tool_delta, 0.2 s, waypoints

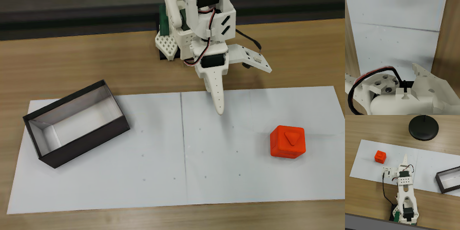R 53 368 207, 10 92 -39, -7 39 92, 90. Camera 435, -3 91 41, 100 3 0

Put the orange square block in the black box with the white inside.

R476481492493497501483
